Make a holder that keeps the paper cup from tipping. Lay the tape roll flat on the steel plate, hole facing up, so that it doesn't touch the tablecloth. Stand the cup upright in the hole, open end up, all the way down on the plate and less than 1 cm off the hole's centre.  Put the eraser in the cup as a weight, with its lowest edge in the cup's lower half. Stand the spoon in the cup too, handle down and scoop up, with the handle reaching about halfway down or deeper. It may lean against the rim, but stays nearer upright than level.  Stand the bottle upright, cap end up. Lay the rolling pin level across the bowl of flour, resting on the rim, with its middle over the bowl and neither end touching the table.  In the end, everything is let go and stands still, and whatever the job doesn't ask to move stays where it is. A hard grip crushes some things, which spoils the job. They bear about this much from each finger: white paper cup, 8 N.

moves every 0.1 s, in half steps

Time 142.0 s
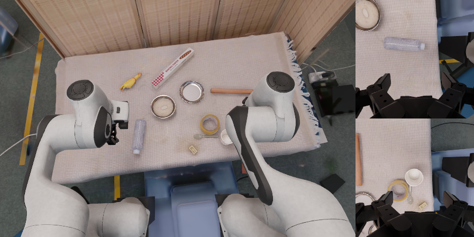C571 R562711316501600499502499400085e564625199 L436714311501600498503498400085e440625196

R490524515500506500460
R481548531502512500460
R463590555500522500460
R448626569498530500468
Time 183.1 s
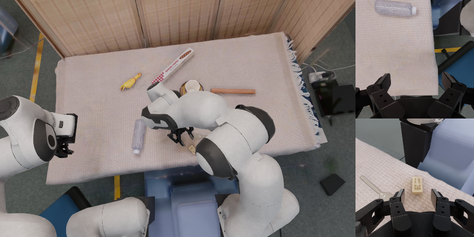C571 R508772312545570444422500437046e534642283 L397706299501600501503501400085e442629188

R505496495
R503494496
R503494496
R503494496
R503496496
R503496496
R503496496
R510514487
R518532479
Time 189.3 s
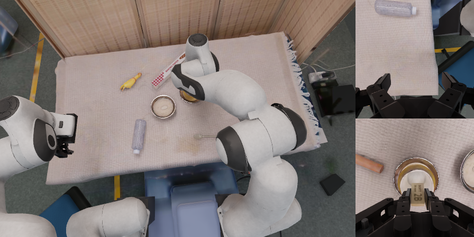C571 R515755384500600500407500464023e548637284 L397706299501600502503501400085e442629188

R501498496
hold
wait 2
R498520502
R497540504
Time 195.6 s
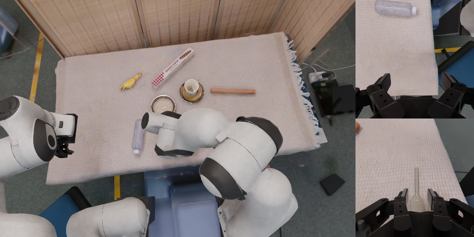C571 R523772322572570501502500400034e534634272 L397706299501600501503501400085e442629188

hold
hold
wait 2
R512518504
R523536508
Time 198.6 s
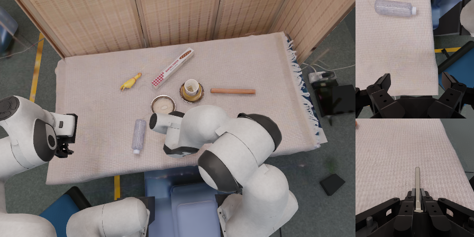C571 R530777325572570502502502400005e535634274 L397706299501600501503501400085e442629188

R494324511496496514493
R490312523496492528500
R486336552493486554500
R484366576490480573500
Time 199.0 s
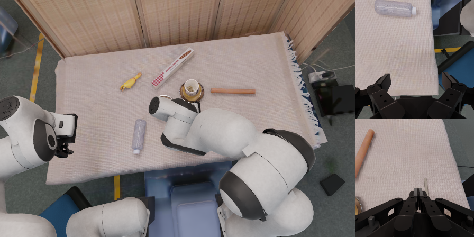C571 R526754333558581505506502400001e545625261 L397706299501600501503501400085e442629188

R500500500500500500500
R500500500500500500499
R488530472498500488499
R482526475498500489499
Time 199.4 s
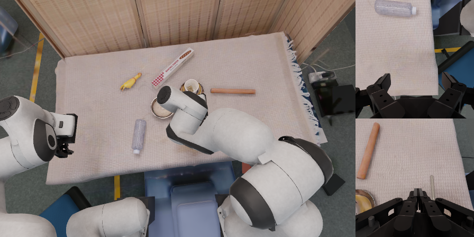C571 R527751336552585505506502400001e550622257 L397706299501600501503501400085e442629188

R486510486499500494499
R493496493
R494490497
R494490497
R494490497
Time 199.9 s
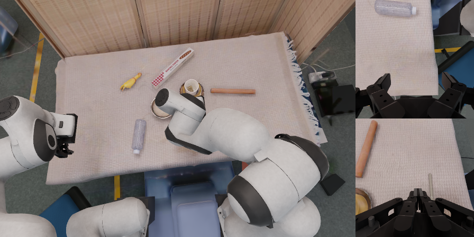C571 R526753335552585505506502400001e548623259 L397706299501600501503501400085e442629188

R487514480500500486533
R478538460500498476533
R470578434498498461530
R462610419497498453521
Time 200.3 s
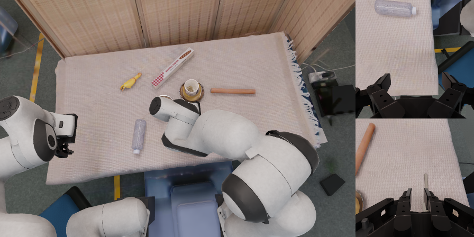C571 R524758329561579506507502400026e544625262 L397706299501600501503501400085e442629188

R476614433497500457512
R491606456497500467500
R503566484498502477500
R506530503500502486500
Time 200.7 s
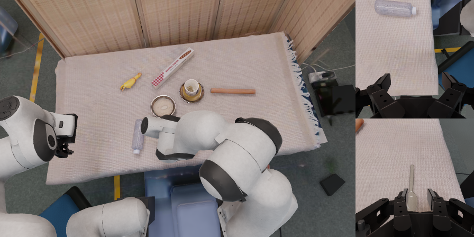C571 R523774320572570505508499400034e534633271 L397706299501600501503501400085e442629188

R502502512501502492500
R498488514
R498484510
R501486506
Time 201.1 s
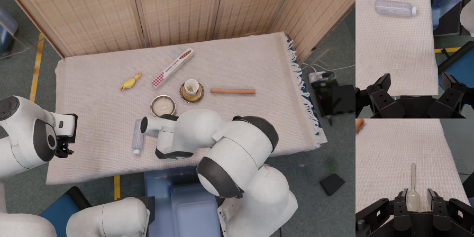C571 R522775321572569505508499400034e533635273 L397706299501600501503501400085e442629188

R504488503
R504488503
R504488503
R507492505
R513494508
R515496508
R517498509
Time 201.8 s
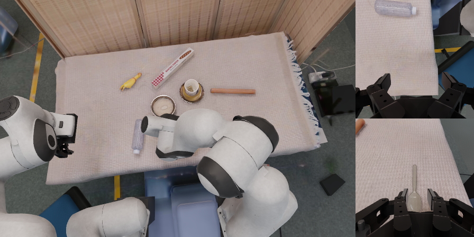C571 R523775322572569505507500400034e533635273 L397706299501600501503501400085e442629188

R519502509
R517502509
R519506509
R519508509
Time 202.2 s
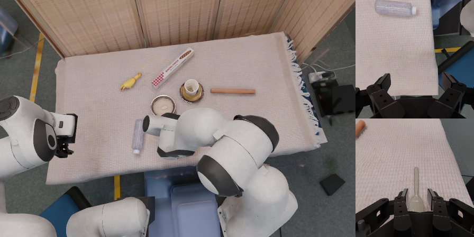C571 R525775324573568505507500400034e533635274 L397706299501600501503501400085e442629188

R517508509
R515510506
R515510506
R513510506
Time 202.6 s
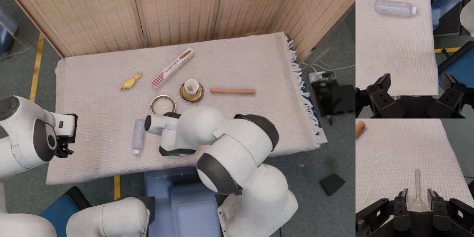C571 R527776325574567505507500400034e533636275 L397706299501600501503501400085e442629188

R515512505
R516514503
R516514503
R516514501
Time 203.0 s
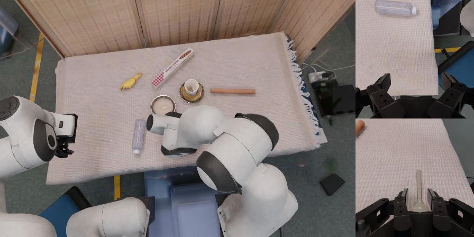C571 R529778325574567505507500400034e533636276 L397706299501600501503501400085e442629188

R516516501
R514514500
R512514500
R508514499
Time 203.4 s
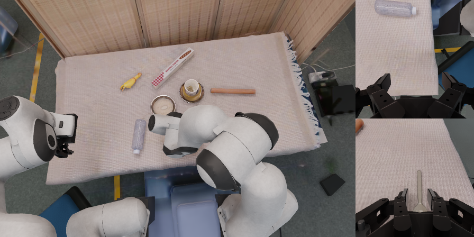C571 R531779326574567505507499400034e533637277 L397706299501600501503501400085e442629188

R506514499
R504512499
R504510499
R504510501
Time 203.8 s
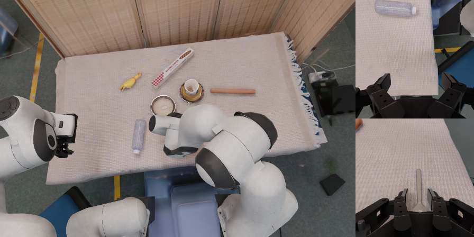C571 R531781325574567505508499400034e533638277 L397706299501600501503501400085e442629188

R504508501
R504508501
R504508501
R504510501
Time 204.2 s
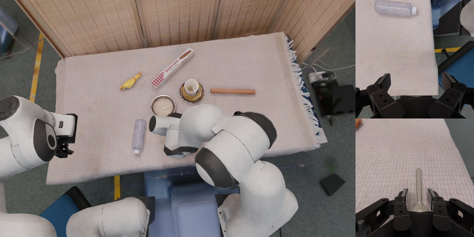C571 R531781325574567505508499400034e532638278 L397706299501600501503501400085e442629188

R502510502
R502510502
R502510502
R502508502
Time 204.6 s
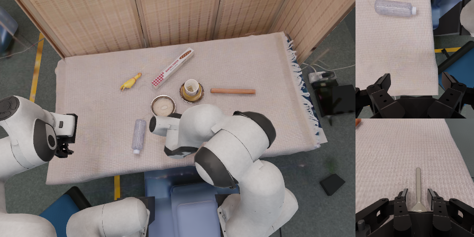C571 R531782325574567505508499400034e532638278 L397706299501600501503501400085e442629188

R501506504
R501506504
R501506504
R501506504
R501506504
R501506504
R501506504
R500500500
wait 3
R500500500500500500466
R500500500500500500466
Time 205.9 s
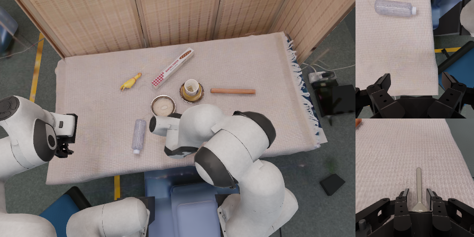C571 R531782325574567506508500400026e532638278 L397706299501600501503501400085e442629188

R500500498500500500470
R501502494498500500479
R500496490498500500488
R500496490498500500493
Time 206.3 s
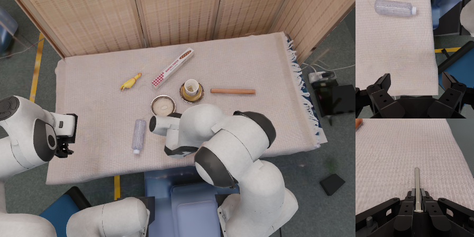C571 R531782326574568506508500400008e532638278 L397706299501600501503501400085e442629188

R500496490498500500493
R500496490498500500493
R500496490
R500496490
R500496490
R500496490
R500464490
R500432490
R499384494
R500342500500500502493
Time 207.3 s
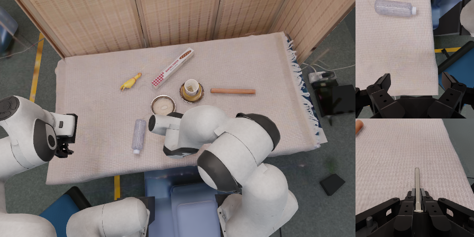C571 R531778325574567505507500400008e534636276 L397706299501600501503501400085e442629188

R495318519499496516493
R493312533497494530493
R488338565493488556493
R484370589490484575493
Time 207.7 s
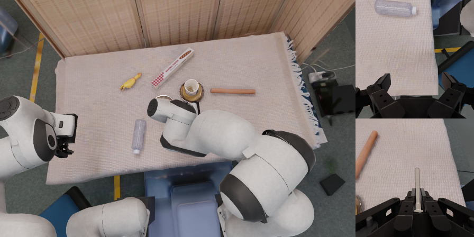C571 R526753333560580506510500401008e546624260 L397706299501600501503501400085e442629188

R480412610487482591493
R480440622485480597493
R476460628485478597493
R467470628483478594493
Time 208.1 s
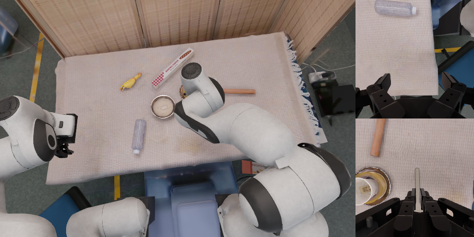C571 R523743349513599501518498402008e555621255 L397706299501600501503501400085e442629188

R470480600490482565493
R462482609487480567493
R451482618484478574493
R445480631476476585493
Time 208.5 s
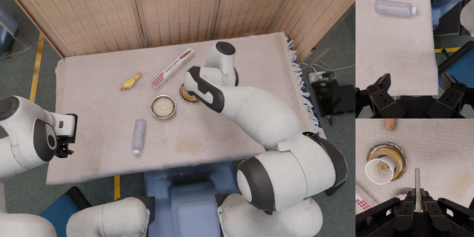C571 R519741361480598495524499403008e556623262 L397706299501600501503501400085e442629188

R452480646474476589493
R460500633478478575493
R464520614482480562493
R465524577489484541493
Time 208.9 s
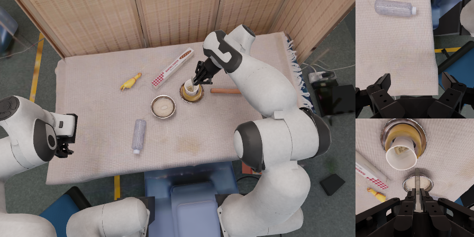C571 R516741378445581480532498405008e559635283 L397706299501600501503501400085e442629188

R466512547496488526493
R471494528500490514493
R477478517502492511493
R484472512503494509493
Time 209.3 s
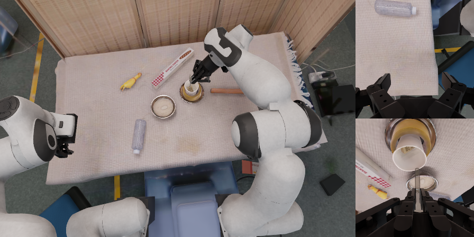C571 R513744382441577477534498406008e559640290 L397706299501600501503501400085e442629188

R488474510503494509493
R491478507501494508493
R491480505501494508493
R491482507501496506493
